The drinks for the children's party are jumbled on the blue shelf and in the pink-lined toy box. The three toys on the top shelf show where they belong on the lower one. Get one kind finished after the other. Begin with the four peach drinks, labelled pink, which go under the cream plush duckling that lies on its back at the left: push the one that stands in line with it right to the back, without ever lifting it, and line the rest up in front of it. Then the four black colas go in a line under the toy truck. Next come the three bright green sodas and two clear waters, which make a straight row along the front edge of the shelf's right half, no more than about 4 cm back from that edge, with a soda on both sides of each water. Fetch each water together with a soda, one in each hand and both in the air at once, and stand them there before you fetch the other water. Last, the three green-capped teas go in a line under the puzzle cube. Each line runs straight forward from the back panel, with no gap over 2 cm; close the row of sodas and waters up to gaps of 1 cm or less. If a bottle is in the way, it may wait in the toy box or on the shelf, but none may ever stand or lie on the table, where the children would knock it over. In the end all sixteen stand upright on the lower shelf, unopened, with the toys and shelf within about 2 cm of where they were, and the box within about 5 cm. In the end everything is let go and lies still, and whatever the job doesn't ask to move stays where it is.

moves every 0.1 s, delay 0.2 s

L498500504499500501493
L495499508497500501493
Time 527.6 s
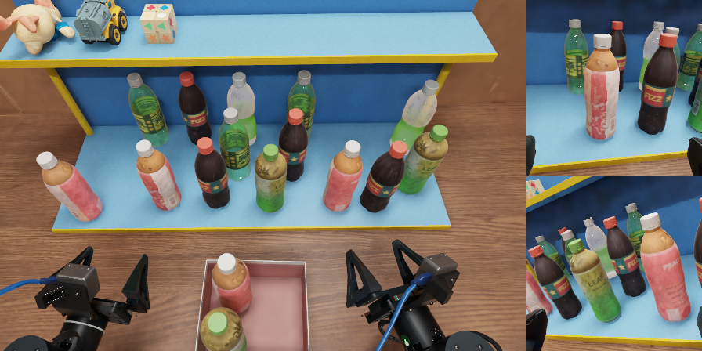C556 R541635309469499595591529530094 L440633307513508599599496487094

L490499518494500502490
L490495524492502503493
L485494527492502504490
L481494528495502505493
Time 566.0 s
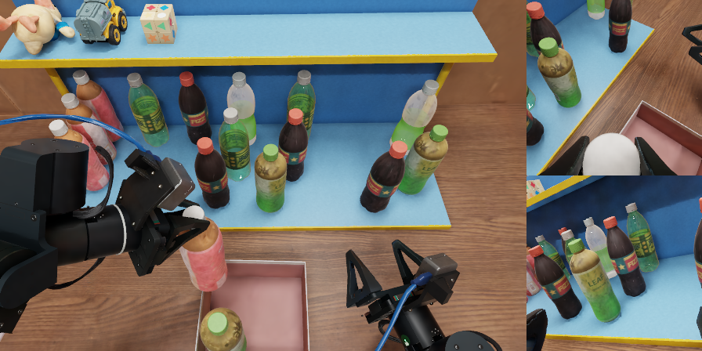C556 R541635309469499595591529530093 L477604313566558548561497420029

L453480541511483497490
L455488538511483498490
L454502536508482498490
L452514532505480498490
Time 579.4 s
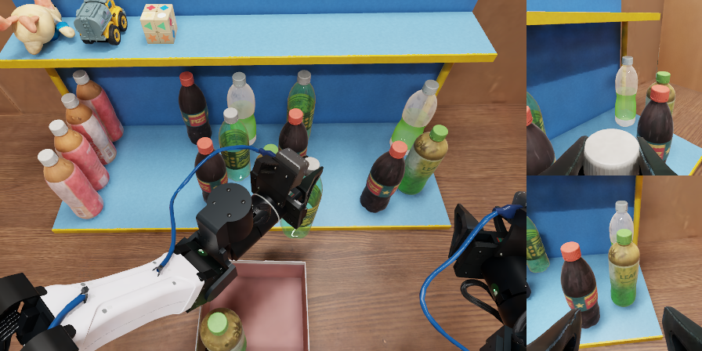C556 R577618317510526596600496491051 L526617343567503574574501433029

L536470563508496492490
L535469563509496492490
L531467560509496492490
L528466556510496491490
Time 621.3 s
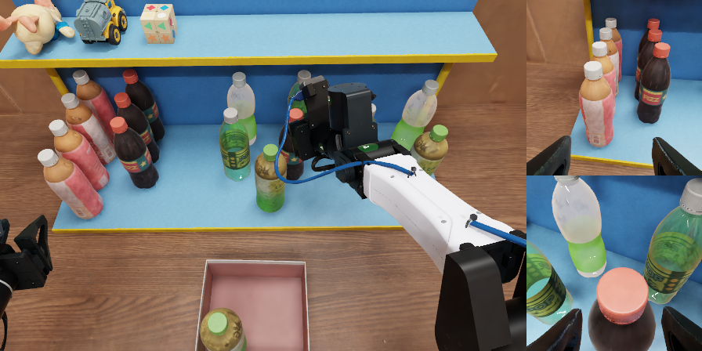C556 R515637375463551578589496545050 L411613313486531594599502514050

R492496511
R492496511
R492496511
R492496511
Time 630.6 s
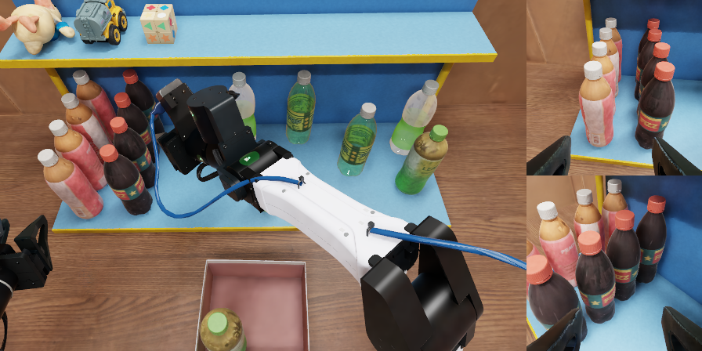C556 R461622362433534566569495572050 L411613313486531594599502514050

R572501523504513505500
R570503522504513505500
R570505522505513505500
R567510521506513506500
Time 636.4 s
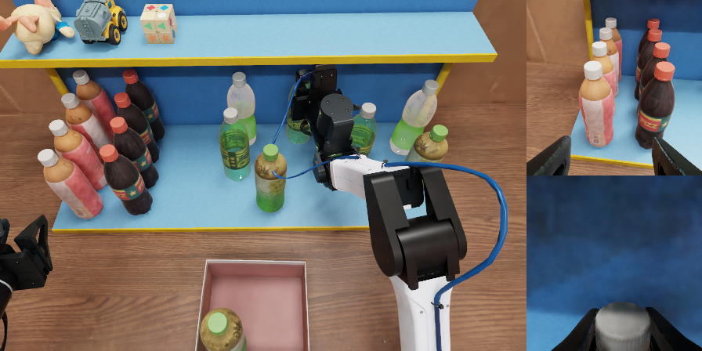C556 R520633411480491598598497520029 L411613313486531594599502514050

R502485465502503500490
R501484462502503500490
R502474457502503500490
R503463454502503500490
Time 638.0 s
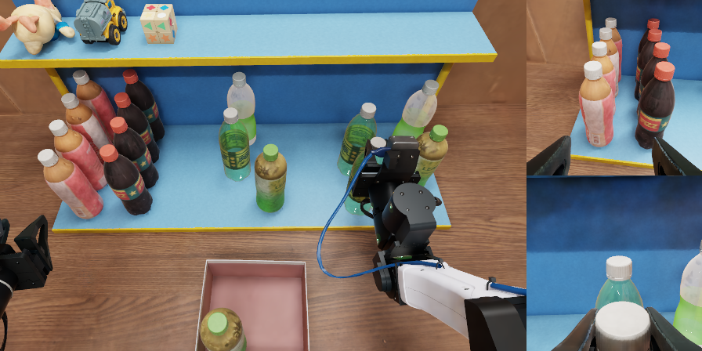C556 R554632358504499600600495495029 L411613313486531594599502514050

R498491489510496501490
R496498493506496501490
R497495493504497501490
R498493493504497501490
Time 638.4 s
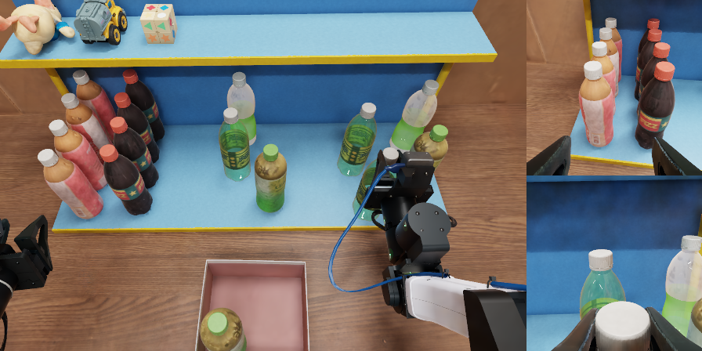C556 R556633355503492600600496496029 L411613313486531594599502514050

R498492493504498501490
R498493493503498501490
R498493493503498501490
R498492493503498501490
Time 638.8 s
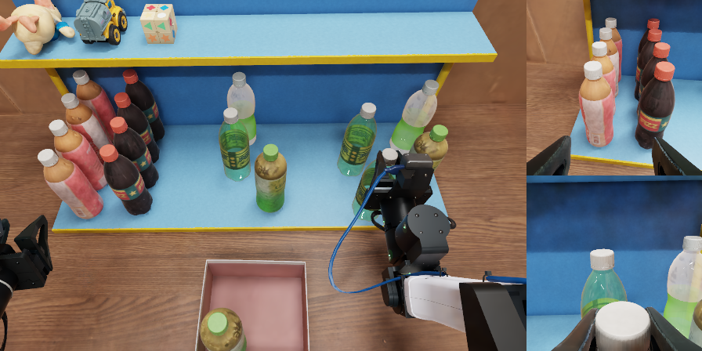C556 R556633355503492600600496497029 L411613313486531594599502514050

R498493494503498501490
R498493495503498501490
R498493496
R499493498
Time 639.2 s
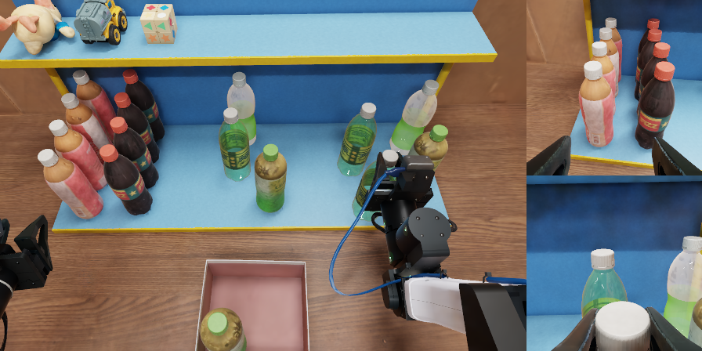C556 R556632354502491600600496498029 L411613313486531594599502514050

R500493499
R501493500
R501493500
R502494500
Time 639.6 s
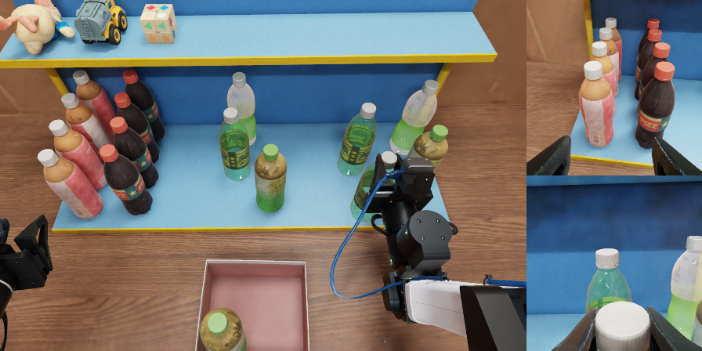C556 R555632353500491600600497499029 L411613313486531594599502514050

R502494500
R502496501
R501496501
R500497501
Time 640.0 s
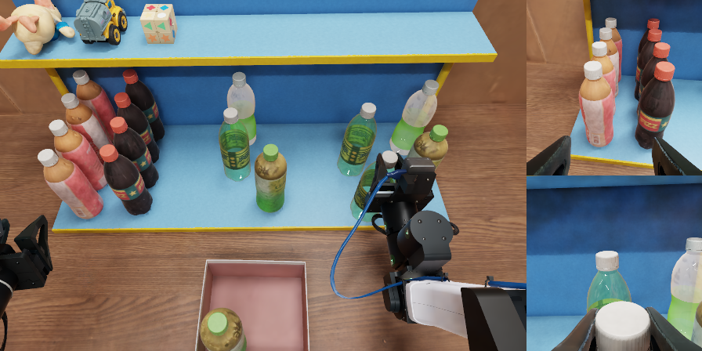C556 R555632353501490599600497499029 L411613313486531594599502514050

R500497501
R500497501
R500497501
R499497501
R500497501
R500497501
R499497501
R500498501
R500497501
R500498501500500499523
R500498501500500499523
R500499501500500500518
R500519501493500500500
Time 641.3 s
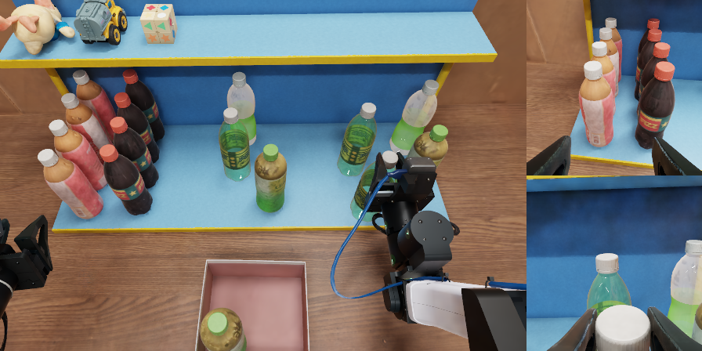C556 R555625353501483599600497499050 L411613313486531594599502514050

R500528501491500500500
R500526501492500500500
R500522495493500500500
R500517488495500500500
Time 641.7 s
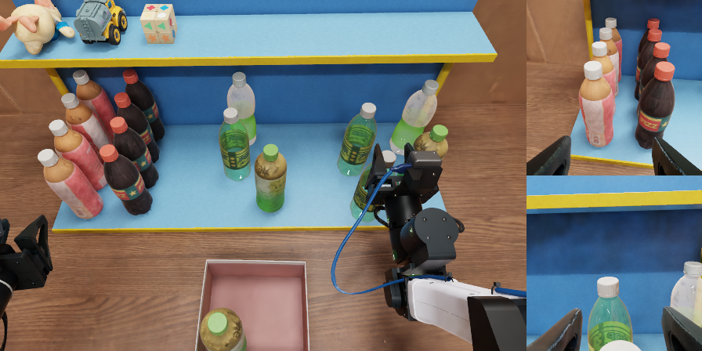C556 R555626354501484599600497499050 L411613313486531594599502514050

R500509476497500500500
R500500467
R509492470499501500500
R517493477497502500500
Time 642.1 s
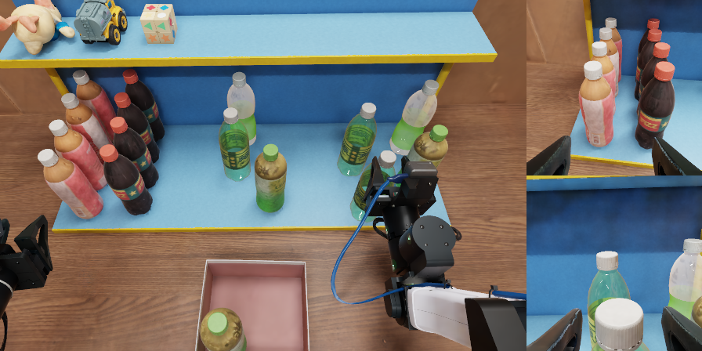C556 R556631348501489599600497499050 L411613313486531594599502514050

R532495492494503500500
R540496502491503500500
R543494514491502501500
R540482522495501500500
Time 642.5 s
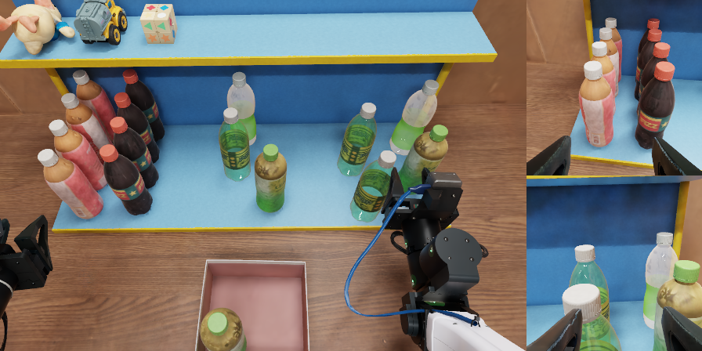C556 R568634344508502600600497492050 L411613313486531594599502514050

R531481523497499500500
R525491522495499500500
R516493516497499499500
R511492512499499499500
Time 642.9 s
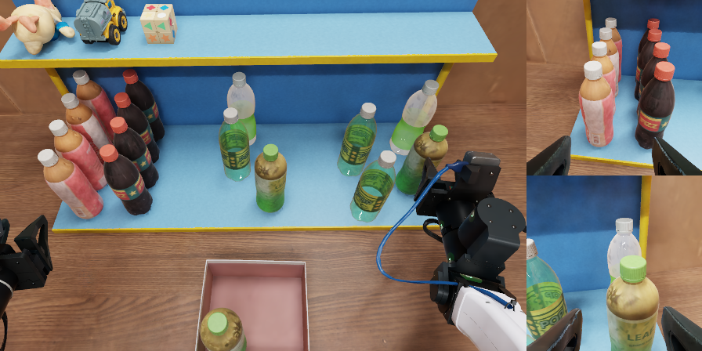C556 R581632350512511599599498488050 L411613313486531594599502514050

R505492507
R502493505
R501493504
R501494504
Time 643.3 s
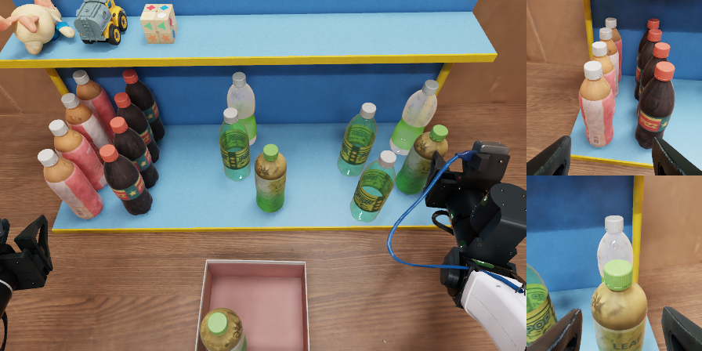C556 R583631352512513598599497488050 L411613313486531594599502514050

R501493504
R501494504
R501494502
R501497501
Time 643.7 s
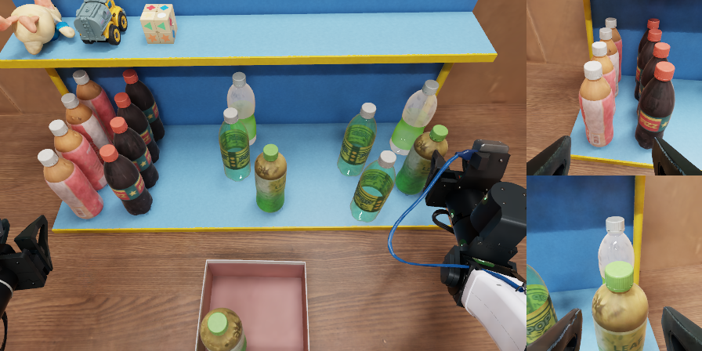C556 R583630353512512599599497488050 L411613313486531594599502514050

hold
hold
hold
hold
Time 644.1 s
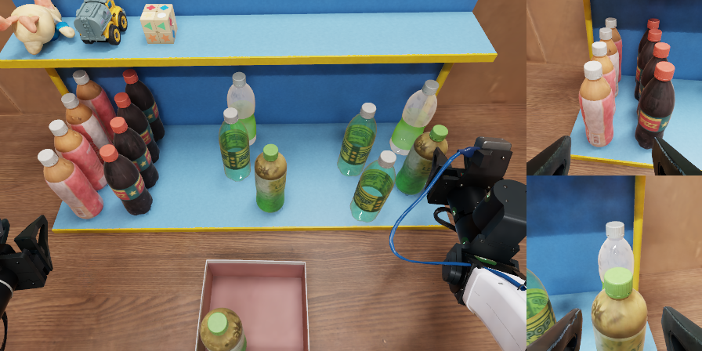C556 R584629353512512599599497489050 L411613313486531594599502514050

hold
R500502506
R499504511500499500500
R500508524
R501509534
R501510538
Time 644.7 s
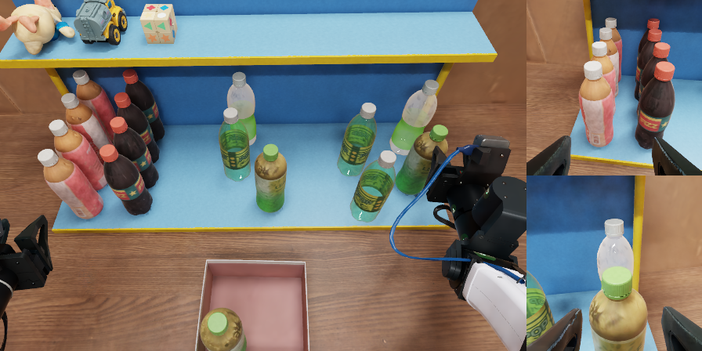C556 R585631356512513599599497489050 L411613313486531594599502514050

R498511536
R499507526
R499504518
R498500510
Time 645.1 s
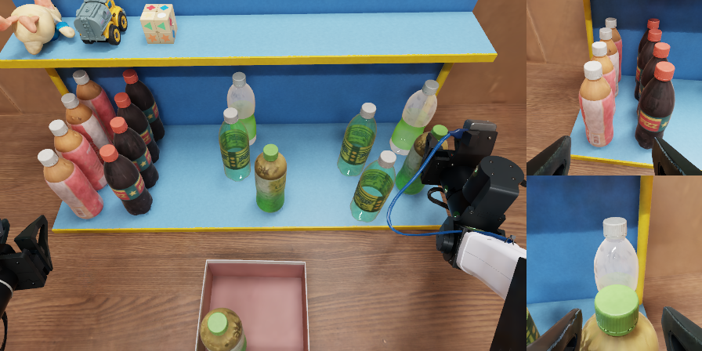C556 R586636369510513599600497491050 L411613313486531594599502514050

R497498505
R496498503
R496499502
R496499502
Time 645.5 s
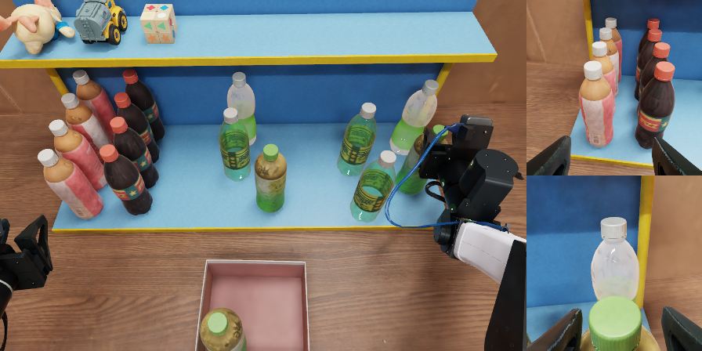C556 R586636370510513599599497490050 L411613313486531594599502514050

R496499502
R497500501
hold
hold
hold
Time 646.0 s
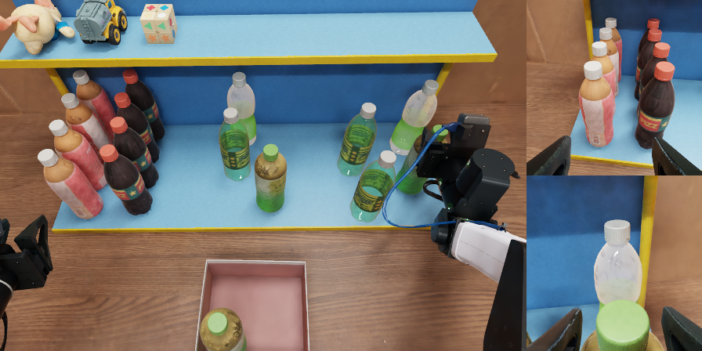C556 R585636371511512599599496490050 L411613313486531594599502514050

hold
R500501500500500500460
R500501500500500500460
R500501500499500500471
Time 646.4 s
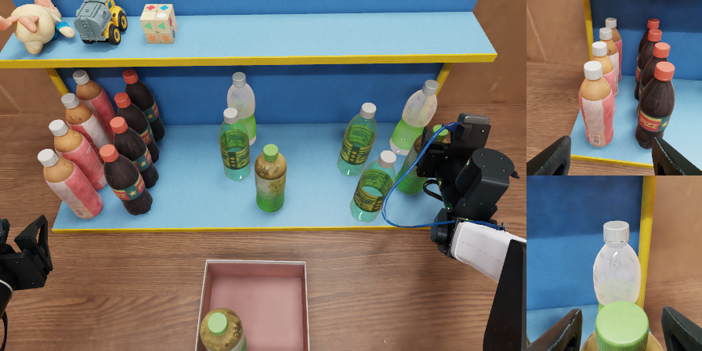C556 R585635371511512599599496489029 L411613313486531594599502514050

R500501499499500501472
R500501499499500500472
hold
R500490500
